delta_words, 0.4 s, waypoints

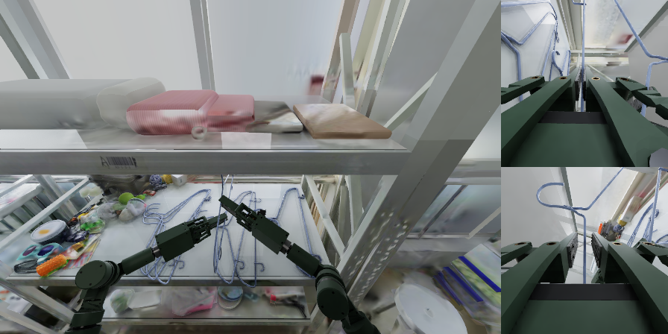R -81 400 394, -80 -18 57, 1 95 30, 23. L -102 504 419, 82 1 57, 0 -100 1, 4. Base. Camera 622, 0 55 83, 100 0 0

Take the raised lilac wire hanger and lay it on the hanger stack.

R left 3 tipaway 0 close 1 L right 0 tipaway 0 close 4 B500500500
